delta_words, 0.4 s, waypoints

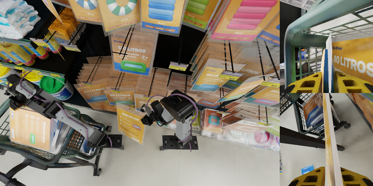R 7 946 231, -73 68 3, 49 49 72, 11. L -768 791 264, -63 53 -57, 13 79 59, 13. Camera 1736, -1 91 42, 100 1 0

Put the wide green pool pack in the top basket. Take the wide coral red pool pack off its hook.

R left 6 up 4 away 6 tipaway 2 ccw 1 tipleft 2 close 11 L right 1 up 2 tipaway 0 open 26
